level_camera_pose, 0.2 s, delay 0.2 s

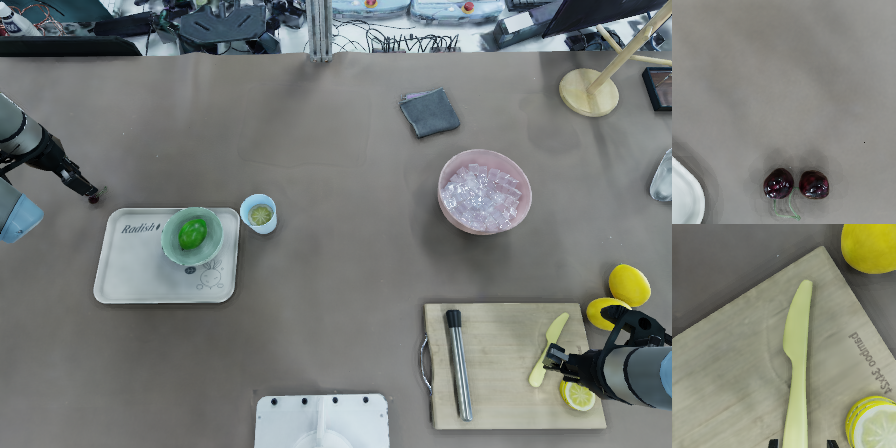R 415 735 -25, 0 100 1, 85 0 -52, 34. L -571 758 375, 0 100 0, -70 0 71, 76. Camera 823, 0 94 34, 100 0 0
R604684244500600501585500448034 L357690344500600500430500571076

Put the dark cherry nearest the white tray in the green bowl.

R604684244500600500585500448034 L356695342500600500431500572076
